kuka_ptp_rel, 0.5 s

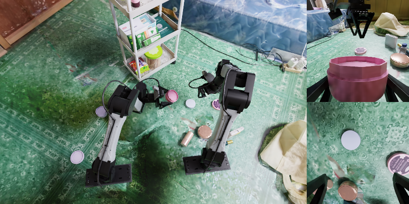R joints -21 126 84 -48 -14 -37, 387 -335 162, 9 22 -97, 28 -94 -19, 98. L joints -25 153 74 64 65 19, 393 -119 161, -1 -99 -10, -99 2 -10, 73. Camera -114 14 1070, 47 -3 -88, -11 -99 -2

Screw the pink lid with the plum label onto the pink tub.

R: PTP_REL {A1 -5.87, A2 4.64, A3 1.86, A4 0.31, A5 4.91, A6 -11.32}
R: GRIP(98.0)
L: GRIP(32.4)
